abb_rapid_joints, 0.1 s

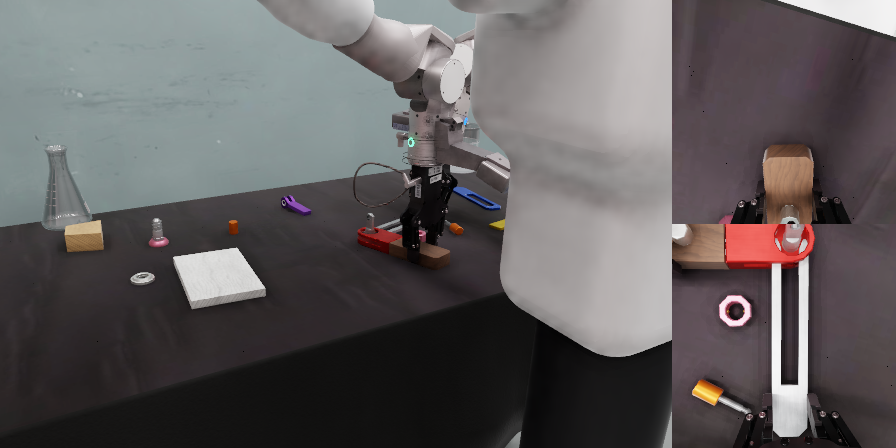R joints 91 25 -129 -50 44 -11 62, 521 -173 24, -9 31 -95, 96 29 0, 33. L joints -91 0 120 -77 -10 3 -61, 374 -63 15, 1 0 -100, -32 95 0, 42. Camera -321 454 366, 83 -44 -34, -46 -89 0
T_ROB_R: MoveAbsJ [90.7,25.0,-129.3,-50.5,44.3,-11.1,62.3], vmax, fine, tool0;
T_ROB_R: g_MoveTo 33.4;
T_ROB_L: MoveAbsJ [-90.9,-0.4,120.0,-77.2,-9.8,2.8,-61.2], vmax, fine, tool0;
T_ROB_L: g_MoveTo 41.9;

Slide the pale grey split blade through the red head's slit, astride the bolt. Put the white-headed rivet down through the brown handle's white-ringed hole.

T_ROB_R: MoveAbsJ [90.9,24.7,-129.2,-51.3,44.3,-10.5,61.8], vmax, fine, tool0;
T_ROB_R: g_MoveTo 0.0;
T_ROB_L: g_MoveTo 0.0;
